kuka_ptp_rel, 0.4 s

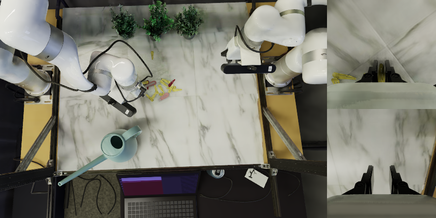R joints -6 -47 -9 0 55 -97, 31 -304 126, 0 0 -100, -1 -100 0, 25. L joints -8 14 -44 1 28 119, -58 110 13, 0 0 -100, 61 80 0, 11. Camera -310 -8 967, 17 -1 -98, -4 -100 0

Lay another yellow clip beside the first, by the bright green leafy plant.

R: GRIP(24.2)
L: PTP_REL {A1 0.10, A2 -1.63, A3 0.12, A4 -0.05, A5 1.27, A6 0.05}
L: GRIP(0.0)
